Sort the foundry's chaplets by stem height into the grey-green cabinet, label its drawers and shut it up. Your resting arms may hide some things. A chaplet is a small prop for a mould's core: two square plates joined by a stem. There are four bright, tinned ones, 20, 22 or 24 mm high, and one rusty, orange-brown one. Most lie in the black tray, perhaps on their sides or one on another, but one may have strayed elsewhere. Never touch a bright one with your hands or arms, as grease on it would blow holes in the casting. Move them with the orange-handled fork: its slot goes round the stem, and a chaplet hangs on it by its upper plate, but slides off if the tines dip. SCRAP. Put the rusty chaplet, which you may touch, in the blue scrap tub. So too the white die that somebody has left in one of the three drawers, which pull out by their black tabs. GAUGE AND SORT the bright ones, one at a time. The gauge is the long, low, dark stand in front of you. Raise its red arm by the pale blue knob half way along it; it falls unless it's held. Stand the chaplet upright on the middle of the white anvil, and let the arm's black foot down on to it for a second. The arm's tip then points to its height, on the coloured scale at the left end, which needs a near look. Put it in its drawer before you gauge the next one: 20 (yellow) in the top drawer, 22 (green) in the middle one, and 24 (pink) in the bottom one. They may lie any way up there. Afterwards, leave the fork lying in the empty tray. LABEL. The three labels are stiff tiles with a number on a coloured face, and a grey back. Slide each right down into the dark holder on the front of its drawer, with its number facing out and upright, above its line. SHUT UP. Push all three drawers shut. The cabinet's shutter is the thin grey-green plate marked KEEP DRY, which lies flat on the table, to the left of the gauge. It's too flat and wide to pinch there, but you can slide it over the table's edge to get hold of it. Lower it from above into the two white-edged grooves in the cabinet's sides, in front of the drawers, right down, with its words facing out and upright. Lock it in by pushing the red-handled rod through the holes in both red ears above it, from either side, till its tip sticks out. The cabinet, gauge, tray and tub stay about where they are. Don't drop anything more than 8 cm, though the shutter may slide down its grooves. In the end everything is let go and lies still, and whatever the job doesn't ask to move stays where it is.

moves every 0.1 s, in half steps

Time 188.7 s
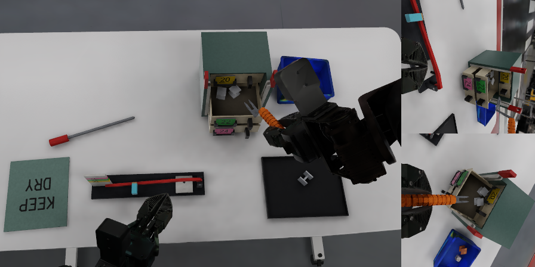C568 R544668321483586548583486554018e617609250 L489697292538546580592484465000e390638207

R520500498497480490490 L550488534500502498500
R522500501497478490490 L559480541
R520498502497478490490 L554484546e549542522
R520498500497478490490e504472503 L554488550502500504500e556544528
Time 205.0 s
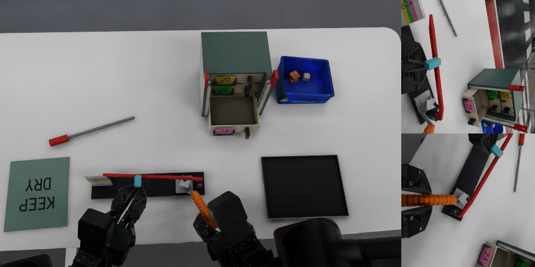C568 R510698283467578554586500552018e613620249 L474693297528550582595501468000e383627212

R516502468e517508474
R519502470e517508474
R517502470 L496512498
R517502470 L492526499
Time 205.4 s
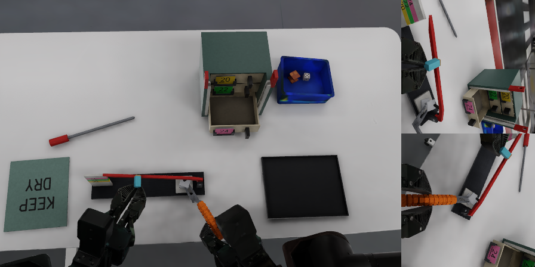C568 R513698278467578554586500552018e616620245 L474695297527550582595501468000e383628212

R510500479 L490536497
R505500489 L491536495
L495536495
L499534494
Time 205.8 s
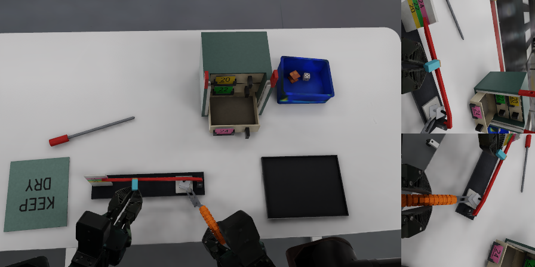C568 R514698276467578554586500552018e617620244 L471701297527550582595501468000e384629211

L501522494
L502518496
L503518496
L503520496
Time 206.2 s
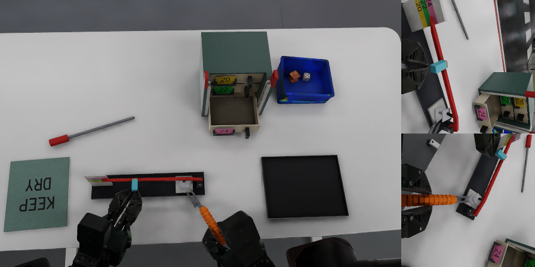C568 R514698275467578553586500552018e617620244 L471705297527550582595501468000e385631211

L503516496
L503514496
L503516496
L505516495
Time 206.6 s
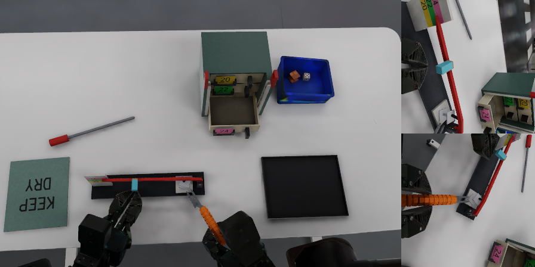C568 R514698275467578553586500552018e617620244 L470708297527550582595501468000e386632211

L505510495
L505504495
L505500495
L505500495
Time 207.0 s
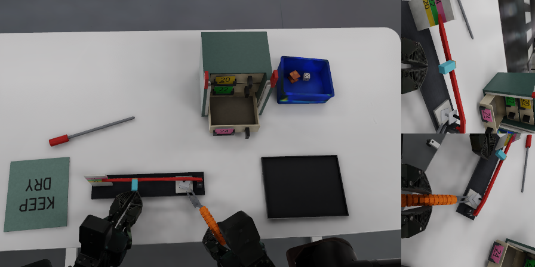C568 R514698275467578553586500552018e617620244 L471709297527550582595501468000e386632211

L504500498
hold
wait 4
R502500500502502500490 L504482500
L506466499
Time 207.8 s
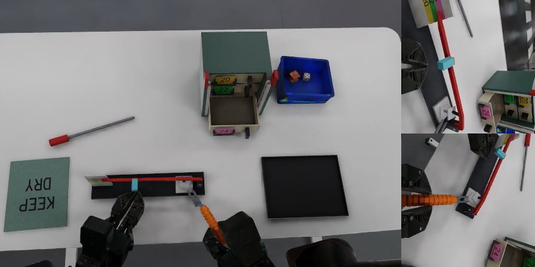C568 R515698276468578554586500551018e617620244 L472707296528550582595500468000e386632211

R493502509 L502456502
R485500524 L498454504
R482498536 L507444505
R482496536 L515436506
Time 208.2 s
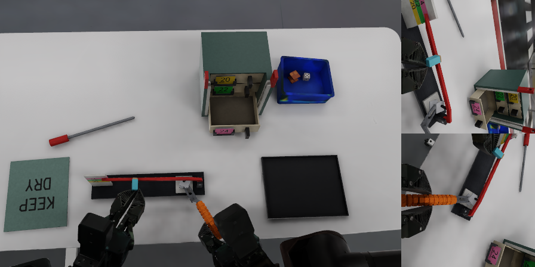C568 R512698279468578554586500551018e615621246 L474697295528551581595500468000e384629211

R482496536 L511456507
R482498536 L501482508
R491488523 L495498505
R497476512 L495498505
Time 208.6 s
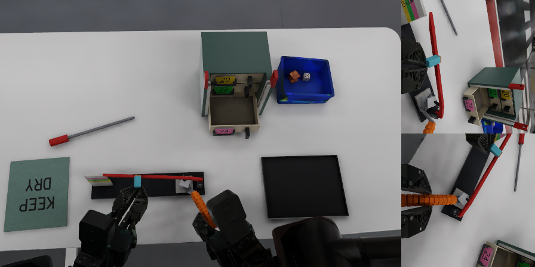C568 R509697284468578554586500551018e613621249 L475694296528550582595500467000e383628212

R507480487 L494498503
R514490468 L494500503
R524488447502500502490 L488528501
R531478442504500503490 L480556502
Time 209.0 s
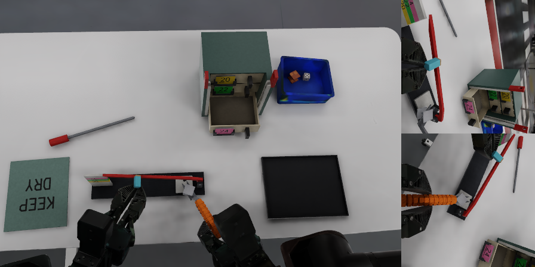C568 R513693277467576556586500552018e616620245 L473696297528549582595501468000e383628212

R523484459e529500456 L485552496
R512466478e517494476 L491542493
R507438493 L498540496
R504422498 L495550495
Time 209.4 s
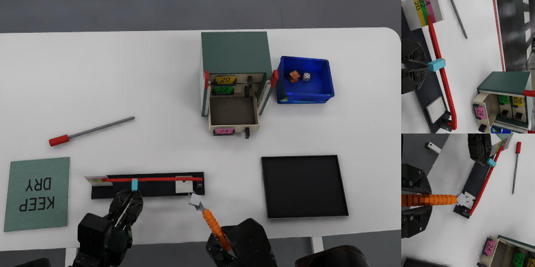C568 R515687272467577555586500551018e620618240 L471704297527550582595501468000e385631211

R502444504 L497536494
R507454527506506501490 L500528496
R516452548504510500490 L504524498
R511462541504508500490 L503518496
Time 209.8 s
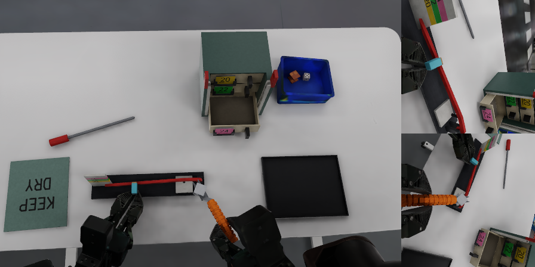C568 R517676276469576557588500548018e622613242 L471710297527550582595501468000e387633211

R508480553506510501490 L503510496
R512498563502512500490 L503504496
R514500565502512500490 L503502496
R512502567502512500490 L502502496
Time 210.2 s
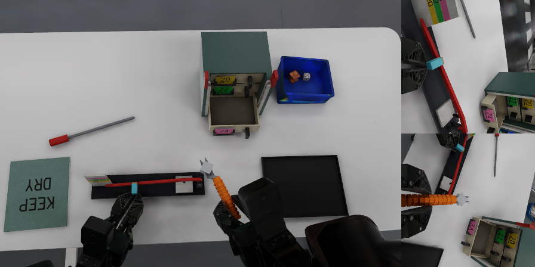C568 R519675286473576559591500542018e621611244 L471711297527550582595501468000e387634211

R513510573502514500490 L502502498
R514510581504516500490
R511506555502510500490
R509506555502510500490e491512507
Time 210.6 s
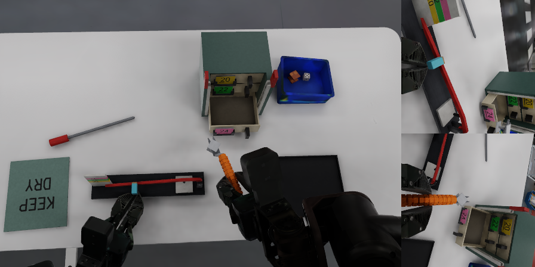C568 R522678299478576561594500534018e619611247 L471711296527550582595501468000e387634211

R512510567502514500490e485516512
R515514573500514500490
R510510553500510500490
R510504549502510500490
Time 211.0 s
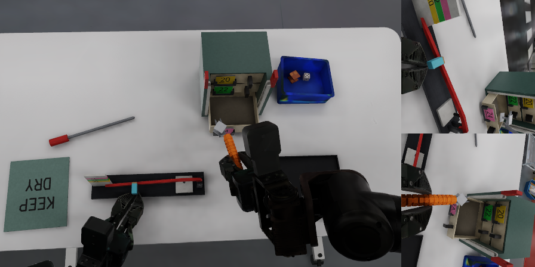C568 R524680309482576562596500527018e617613249 L471711296527550582595501468000e387634211

R507506543502508500490
R507504541502508500490
R506502534502506500490
R506500530502506500490
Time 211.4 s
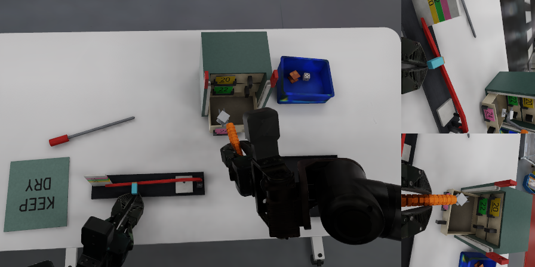C568 R525681316485576563597500523018e615614251 L471711296527550582595501468000e387634211

R505502524
R505500522502504500490
R504500520
R502500520502504500490
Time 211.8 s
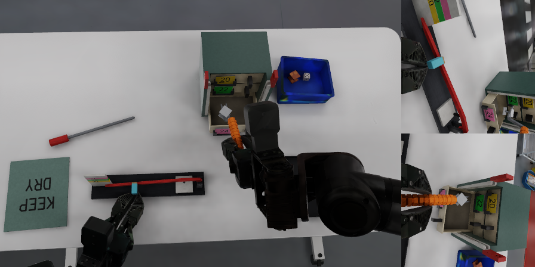C568 R526682320487576564598500520018e614614252 L471711296527550582595501468000e387634211

R502500520
R502500516
R503498510
R500498504
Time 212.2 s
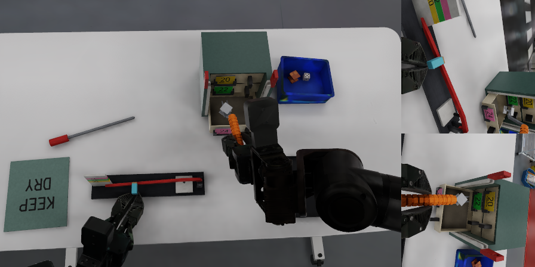C568 R526682322488576564598500519018e613614253 L471711296527550582595501468000e387634211

R500498504
R500498504
R500498504
R502498504
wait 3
R499514510498502500490 L491482477
R496530519 L482466454
R494530515 L482470454
R497550504494500501490 L462480470486496502517
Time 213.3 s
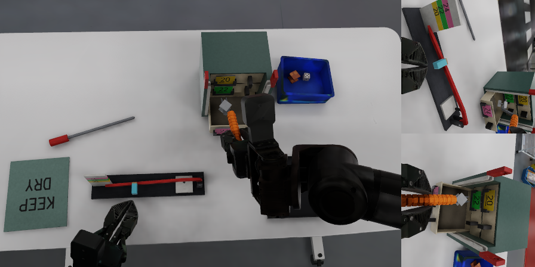C568 R526686325488576564598500518018e611616254 L469706290528550582595501468000e383629208

R498566502494500501490 L440480483476490503517
R502550496 L456478501486492502515
R497520508496500498490 L459482509486492502523
R491504529496500498490 L438490507476488503519
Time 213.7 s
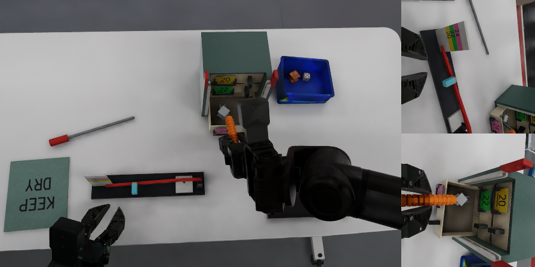C568 R525694327489578562598500518018e608618256 L458705287521565573597496476025e378617208

R491498529 L445484515486492504514
R493498527498500500490 L451484524486492504517
R491500529494500501490 L438494524478490505514
R493498529 L447482532488492503510
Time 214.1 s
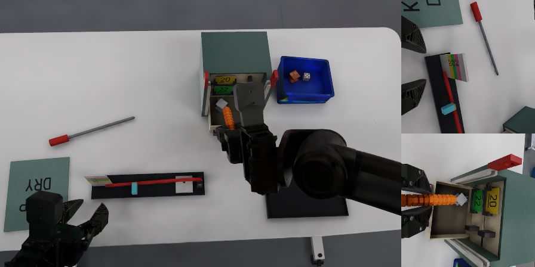C568 R524694333489580560598500518018e605618259 L447704290515575565598495483044e375609210

R496502517e488508503 L448486534488492503513
R498514502496500498490e492512499 L440496535480490504510
R498518498 L435490546485490506508
R500510486 L437488548486490504512
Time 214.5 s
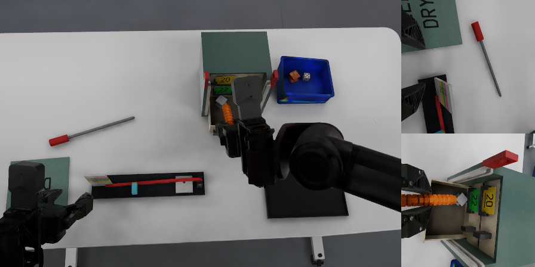C568 R524696335490580559598499517018e603619260 L436704295510583554599495489055e375605212

R503506471 L435492544482488504510
R504504465 L434490550482488504508
R503504461 L438490552484488502513
R505506459 L434490552484488504511
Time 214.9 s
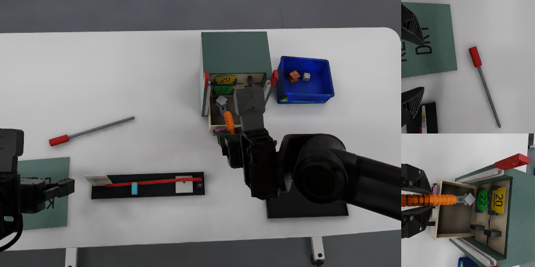C568 R525695329490580559599499517018e606619257 L423704303504591542600496498068e376607217

R504506463 L443492547484490504508
R503476475 L448496553484490502510
R501450488 L450500552484490502507
R498444498 L459498547488490501505e526534547
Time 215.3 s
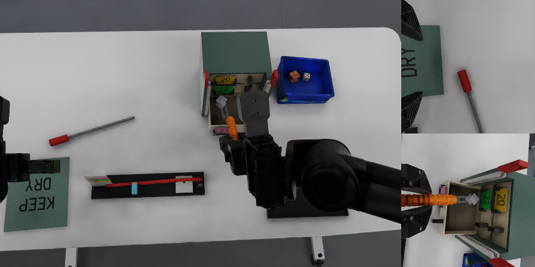C568 R526690325490581558599500517018e609617256 L413705311500595530600499504079e380613226

R499454494 L477504543490492501500e530534545
R501464488 L491510539492494499500
R499470490 L496510535494496499500
R499476492 L493508527496496500500
